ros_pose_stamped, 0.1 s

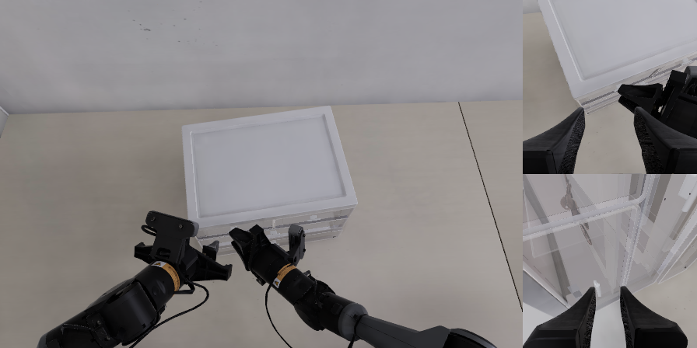R 267 18 178, 66 67 -34, -42 -5 -90, 24. L 227 77 289, 58 -25 -78, -28 -96 10, 50. Camera 55 -40 940, 43 1 -90, -2 -100 -2
right_pose: {position: {x: 0.2670, y: 0.0180, z: 0.1779}, orientation: {x: -0.710, y: 0.410, z: -0.143, w: 0.554}}
right_gripper: {position: 0.0244}
left_pose: {position: {x: 0.2269, y: 0.0771, z: 0.2888}, orientation: {x: 0.936, y: -0.118, z: 0.319, w: 0.093}}
left_gripper: {position: 0.0496}

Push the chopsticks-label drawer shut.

right_pose: {position: {x: 0.2423, y: -0.0093, z: 0.1955}, orientation: {x: -0.713, y: 0.394, z: -0.158, w: 0.558}}
right_gripper: {position: 0.0543}
left_gripper: {position: 0.0508}
